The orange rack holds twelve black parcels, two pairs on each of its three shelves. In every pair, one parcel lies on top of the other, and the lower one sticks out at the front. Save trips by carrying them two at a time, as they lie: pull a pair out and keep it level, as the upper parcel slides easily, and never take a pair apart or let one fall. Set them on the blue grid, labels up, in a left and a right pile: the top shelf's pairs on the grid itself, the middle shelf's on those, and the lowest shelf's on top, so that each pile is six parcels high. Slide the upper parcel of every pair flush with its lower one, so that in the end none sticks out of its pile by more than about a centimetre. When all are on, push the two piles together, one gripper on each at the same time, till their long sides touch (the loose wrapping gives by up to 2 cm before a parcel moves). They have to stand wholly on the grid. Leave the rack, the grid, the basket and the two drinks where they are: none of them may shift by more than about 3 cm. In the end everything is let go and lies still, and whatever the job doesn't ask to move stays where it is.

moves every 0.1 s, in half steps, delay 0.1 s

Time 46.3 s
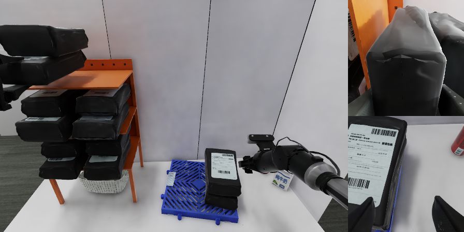C527 R569613376498572569600500502055 L406523361521501598499400501057

L575500483496514500490
L579498480496514500490
L579498480498514500490
L577498481498514500490
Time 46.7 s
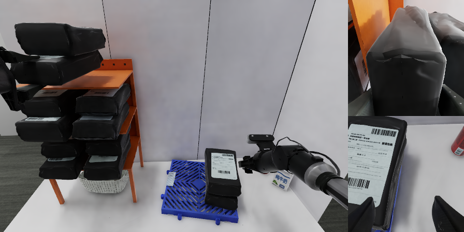C527 R569613376498572569600500502055 L418522358529502596499400502057

L577500481498514500490
L579500480498516500490
L577500481498516500490
L579502482500516500490
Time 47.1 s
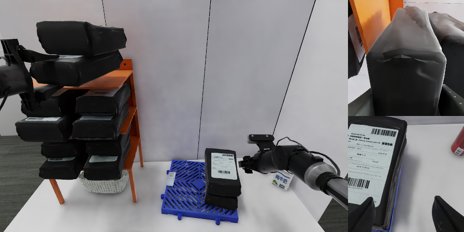C527 R569613376498572569600500502055 L434521354540502592499400503057

L581502482500516500490
L577502483500516500490
L577504483502516500490
L577508485502516500490
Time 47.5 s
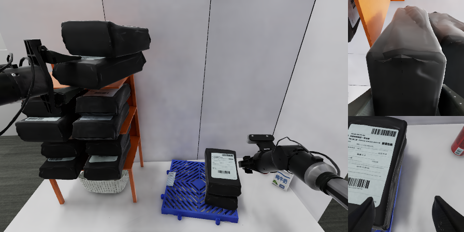C527 R569613376498572569600500502055 L447522351550502587499400503057

L567508489502514500490
L566514491502514500490
L570518491504514500490
L552516496504508502490
